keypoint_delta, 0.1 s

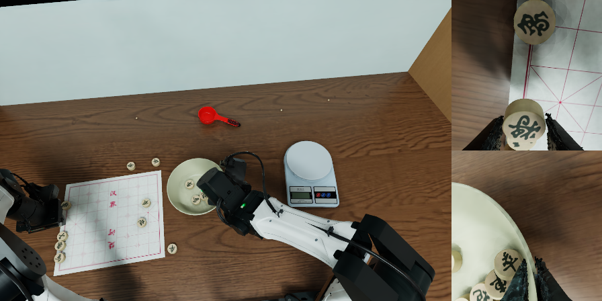R -18 712 299, -15 74 65, 97 24 -4, 7. L -500 766 210, -2 100 6, 97 0 25, 25. Camera 813, -2 87 50, 100 2 0

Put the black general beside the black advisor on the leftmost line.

R500500500507502500493498500 L498516502502500490510502492
